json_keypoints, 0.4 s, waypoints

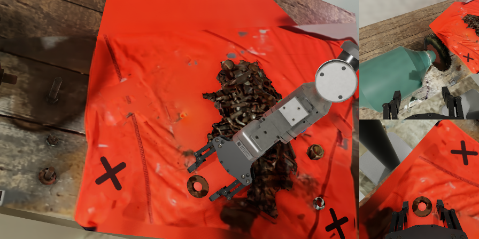R 378 -67 34, -45 43 -78, 69 72 0, 50. L 256 433 298, 75 -32 -58, -38 -92 2, 72. Camera 76 237 727, 48 -30 -83, 9 -92 38
{"right": {"points": [432.1, -118.6, 127.7, 354.0, -92.3, 33.6, 402.3, -41.6, 33.8]}, "left": {"points": [166.4, 470.8, 368.4, 238.4, 390.0, 299.0, 273.6, 475.5, 297.5]}}

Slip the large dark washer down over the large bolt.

{"right": {"points": [433.4, -118.3, 128.0, 355.5, -93.0, 33.4, 404.5, -41.6, 33.4]}}
